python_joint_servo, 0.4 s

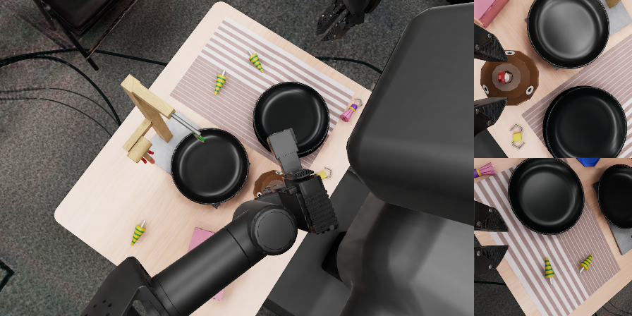R joints 27 -108 32 -115 -52 -2 10, 267 -370 203, 21 37 -91, 87 -49 0, 19. L joints -56 32 -115 -132 110 13 81, 145 3 193, 20 -14 -97, -57 -82 0, 48. Camera 162 154 1058, 12 -17 -98, -83 -56 0
right.servo_j([0.476, -1.882, 0.561, -2.011, -0.901, -0.038, 0.179])
right.gripper.move(0.019)
left.servo_j([-0.976, 0.554, -2.004, -2.300, 1.916, 0.222, 1.408])
left.gripper.move(0.048)

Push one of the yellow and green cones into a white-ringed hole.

right.gripper.move(0.020)
left.servo_j([-0.992, 0.566, -1.983, -2.348, 1.948, 0.220, 1.447])
left.gripper.move(0.050)
